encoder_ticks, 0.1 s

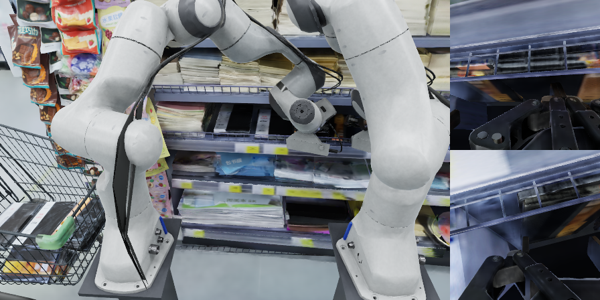R joints 56 34 -59 -150 158 132 -125, 513 -383 53, 80 4 -59, 13 96 24, 66. L joints -21 47 -31 -105 125 141 -130, 516 -221 38, 73 -25 -63, 32 95 -1, 0. Camera -525 -3 700, 80 9 -59, 8 -100 -5
2691,2440,1372,342,3842,3546,627,66,1808,2582,1701,852,3466,3654,573,0

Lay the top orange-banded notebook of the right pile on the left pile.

2648,2492,1408,382,3848,3530,651,66,1807,2592,1704,855,3456,3653,580,0
